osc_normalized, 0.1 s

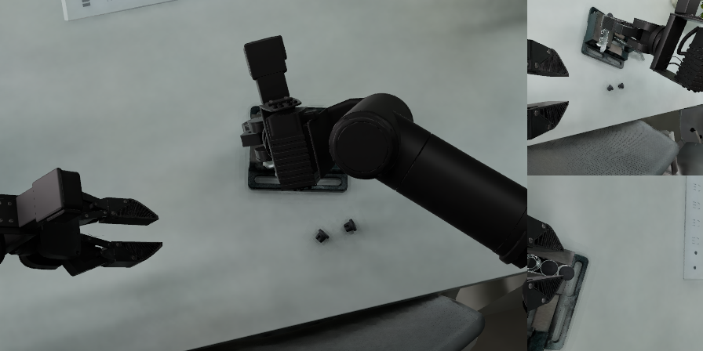R 573 -40 73, 49 2 -87, 5 -100 0, 29. L 414 153 197, -2 -74 -67, -100 3 0, 31. Camera 158 66 1095, 31 -7 -95, -22 -97 0

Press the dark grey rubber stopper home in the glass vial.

[-0.003, 0.001, 0.000, 0.000, 0.000, 0.000, 0.45, 0.000, 0.000, 0.000, 0.000, 0.000, 0.000, 0.41]
